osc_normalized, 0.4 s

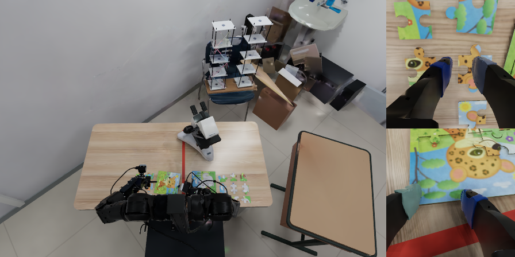R 179 41 15, 25 84 -49, 96 -28 1, 40. L 231 236 46, 34 -1 -94, -2 -100 0, 20. Camera -155 -47 1329, 51 -1 -86, 0 -100 1

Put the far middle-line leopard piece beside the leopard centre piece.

[0.001, -0.001, 0.000, 0.004, -0.005, 0.001, 0.21, 0.009, -0.296, -0.004, 0.013, 0.001, -0.045, 0.60]
